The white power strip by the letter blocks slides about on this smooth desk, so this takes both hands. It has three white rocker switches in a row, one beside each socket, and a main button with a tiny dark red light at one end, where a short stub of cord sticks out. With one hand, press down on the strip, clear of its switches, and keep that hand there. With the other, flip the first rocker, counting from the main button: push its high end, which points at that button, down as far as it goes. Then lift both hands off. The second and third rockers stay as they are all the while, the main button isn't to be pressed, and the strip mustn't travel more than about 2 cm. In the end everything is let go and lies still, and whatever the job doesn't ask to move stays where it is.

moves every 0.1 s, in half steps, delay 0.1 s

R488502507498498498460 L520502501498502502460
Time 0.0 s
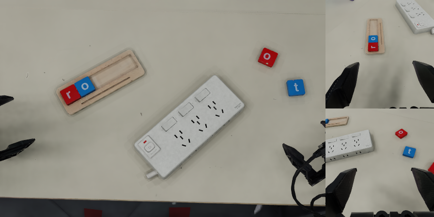C574 R559713299452556568585511551083e562690225 L435712305576549542548501412083e407692237

R479504516498496496460 L542502501498504504460
R460508527493492492460 L580506500497510508460
R448512534491490489460 L604508500497514510460
R440520536489488485464 L616516498493516513464
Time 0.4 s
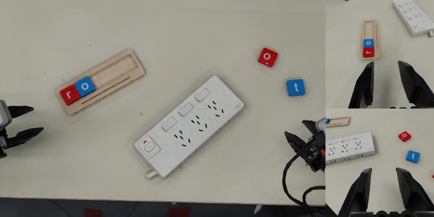C574 R553713304451558565583510554020e561690230 L447713305577552538543501410019e408693241

R440526536489488485481 L618522495493514513481
R442530536489490485500 L616528494491514515500
R442534536487490485500 L616530494491514515500
R442538534487490485500 L614534494491514517500
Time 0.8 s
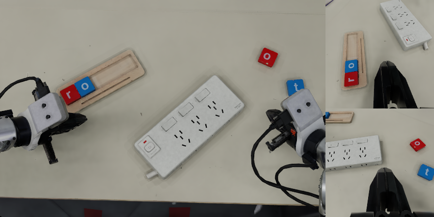C574 R543716310451564559580507560000e560690237 L466715305577557530536500407000e413695249

R444540534487488485500 L612538494491514517500
R450542534489490485500 L606538494493512517500
R452542534491492485500 L596540497493510517500
R460538529491492485500 L580536498495510514500
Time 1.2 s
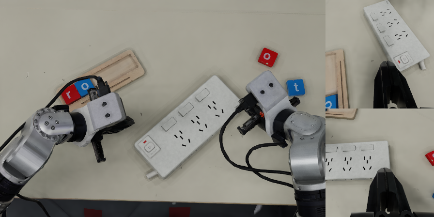C574 R533721317451570552576505565000e556691247 L486719305575563521528499404000e424698261

R468530524493494486500 L566530501497508514500
R479524520495496488500 L550522502499506510500
R483518515495496492500 L540516503499504508500
R491508511500498494500 L522508502500502506500
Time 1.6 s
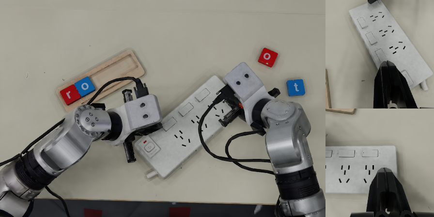C574 R527727321454576546573503568000e552691254 L498725304571569515523497403000e433698267

R495500508 L510502503
R496496506 L504496502
R496496504 L506494502
R496496506 L508492501
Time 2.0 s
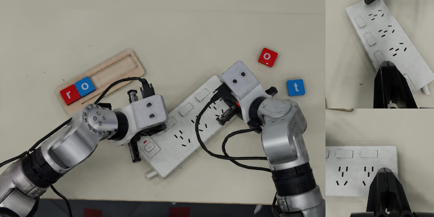C574 R526728321454576546573503568000e552691255 L499726304570570514523496403000e435698268

R496496504 L508492503
R496494504 L506494502
R498494504 L504496500
R498496502
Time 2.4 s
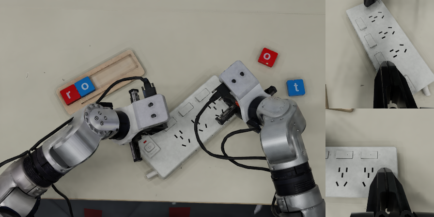C574 R526727321455576546573502568000e551691255 L499725305570570515523498403000e435698268

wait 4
R504504500
R508512497
R512518495
R514522493
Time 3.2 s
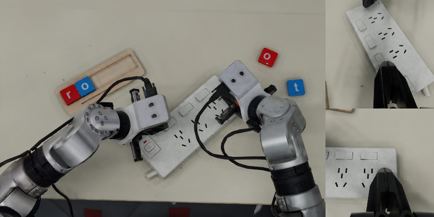C574 R526728321455576546573501569000e551692254 L500725305570570515522498403000e436698268

R510520493
R508520495
R506514496
R508516493
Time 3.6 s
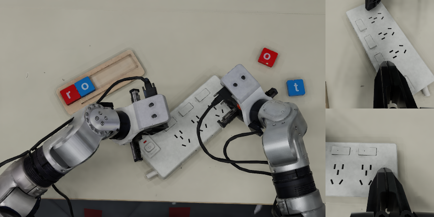C574 R527730321454575547572500569000e552693253 L500725305570570515522498403000e436698268

R507518491
R507520491494502498500
R507520489494502498500
R509522487494504498500
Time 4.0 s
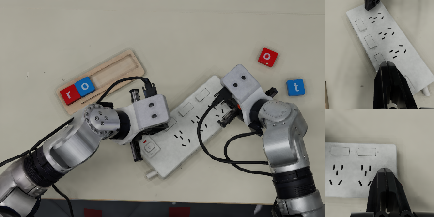C574 R527730321454575548572500570000e552693253 L500725305570570515522498403000e436698268

R509522487494504498500
R509524487492504499500
R509524485492504499500
R509526485492504499500
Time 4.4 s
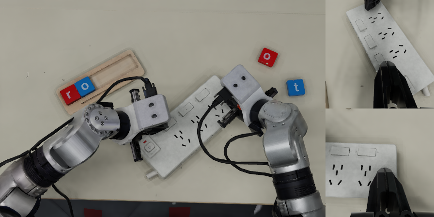C574 R527730321454574548572499570000e552693253 L500725305570570515522498403000e436698268

R509526485492504499500
R509526485492504499500e500498502
R509528485492504499500e500498502
R509528483490504499500e498500502
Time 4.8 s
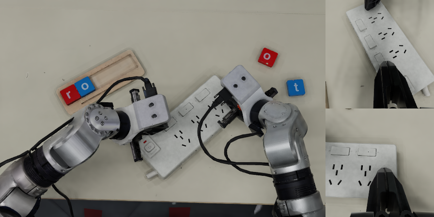C574 R527730321453574549571499570000e552693253 L500725305570570515522498403000e436698268

R509528483490504499500e496502504
R509528483490504499500e496502504
R509530483490504499500 L500506502
R509530483490504499500 L498512506
R511530483490504499500 L499516508
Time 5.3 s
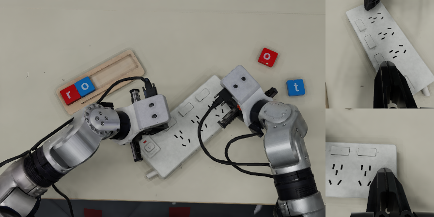C574 R527730321453574549571499570000e552693253 L500725305570570515522498403000e436698268

R511532481490504499500 L496516506
R511532481490504499500 L498518502
R511532481490506499500 L498522500
R511532481488506499500 L498518500
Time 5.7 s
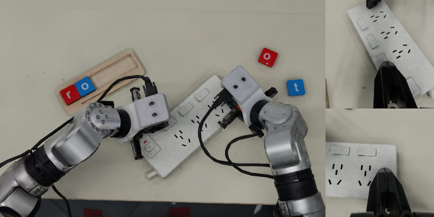C574 R527730321453573549571498571000e552693252 L500727306570570515522499403000e436698268

R511532481488506499500 L494516498
R511532481488506499500 L492518497
R511532481488506499500 L494516496
R511532481488506499500 L490516499
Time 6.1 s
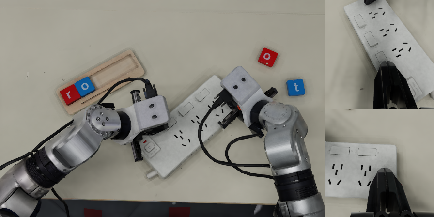C574 R527730321453573549571498571000e552693252 L500729305571569515522499402000e435699267

R511532481488506499500 L486522497
R511532481488506499500 L486522497
R511532481488506499500 L484526495
R511532481488506499500 L481528493
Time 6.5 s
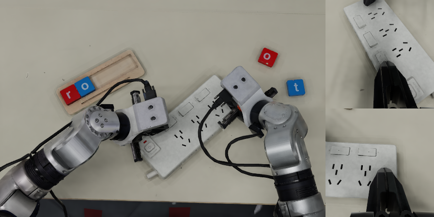C574 R527730321453573549571498571000e552693252 L500729305572568515521500402000e435700266

R511532481488506499500 L481530493496498504500
R511532481488506499500 L500500500500500500500
R511532481488506499500
R511532481488506499500 L498504498
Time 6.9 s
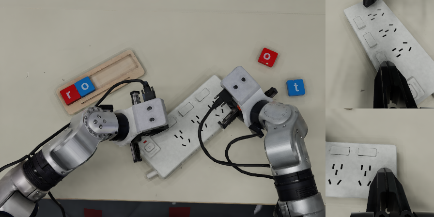C574 R527730321453573549571498571000e552693252 L500729305572567515520501402000e434700266

R511532481488506499500 L498504498
R511532481488506499500 L498504498
R507504491488506499500 L496494498
R504476504488506499500 L496482498
R504476504488504499500 L498480500
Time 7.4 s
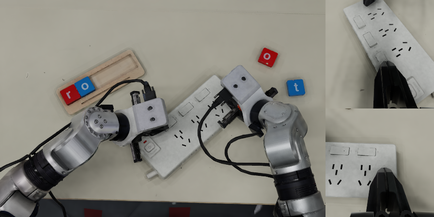C574 R527729322455575548572499569000e552692253 L500729305572568516521501402000e434699266

R506460498496500502540 L490462501502500498540
R513454485496502502540 L482448497500500498540
R518438477498500502540 L469434494500500498540
R520434472498500504540 L463434491498500498540
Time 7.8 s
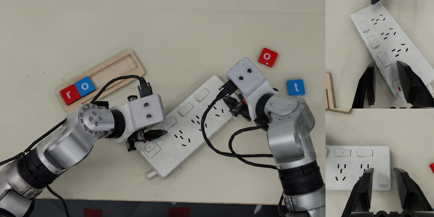C574 R530722321457577547573500568038e554688254 L498722305572568517521502402038e433697268

R522444470498500504538 L459446489498500498538
R520452470498500504523 L461456489498500498522
R514470475498500504508 L469468492500500498507
R511482481 L477478494
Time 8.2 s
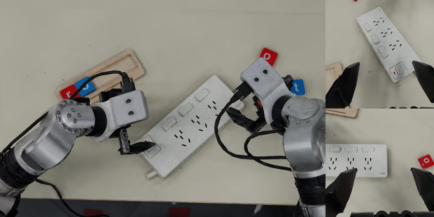C574 R534713317457577547573500568082e558683252 L491713304572568516521502402082e428694268

R505490490 L488488497
R506494494 L492496501
R504500496 L494500500
R502500496 L494500500
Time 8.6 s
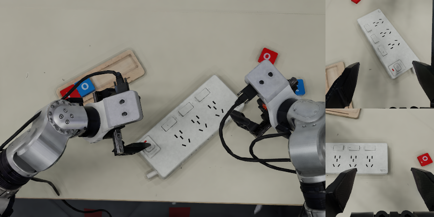C574 R535711315456577547573500568082e559682251 L490711303572567517520503402082e426693268

L494500502
L494502502
L496502502
L496502502
